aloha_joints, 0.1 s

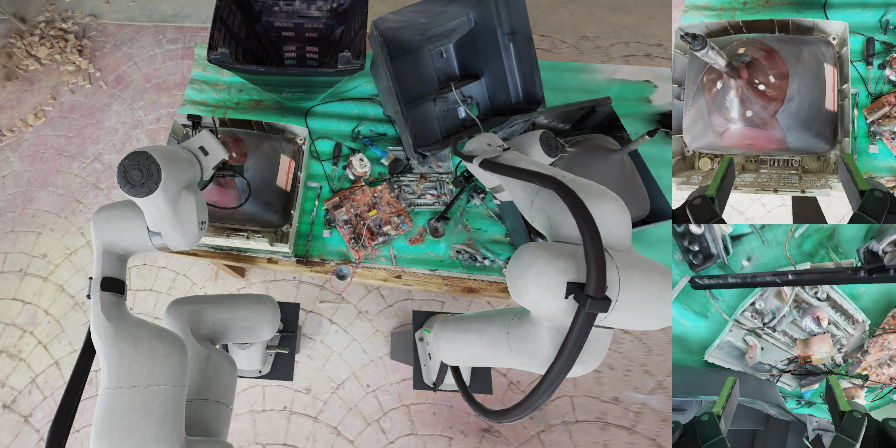R joints 11 -3 -17 -145 34 150 102, 497 -323 169, 22 27 -94, -72 70 3, 79. L joints 5 -63 5 -160 1 127 10, 350 358 411, 49 2 -87, 0 -100 -2, 91. Camera -30 52 1172, 32 1 -95, 6 -100 1
[0.095, -1.099, 0.089, -2.801, 0.024, 2.215, 0.179, 1.00, 0.189, -0.046, -0.303, -2.528, 0.586, 2.610, 1.780, 0.88]

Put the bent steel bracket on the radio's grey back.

[0.095, -1.099, 0.089, -2.801, 0.024, 2.215, 0.179, 1.00, 0.197, -0.044, -0.311, -2.518, 0.573, 2.598, 1.799, 0.88]
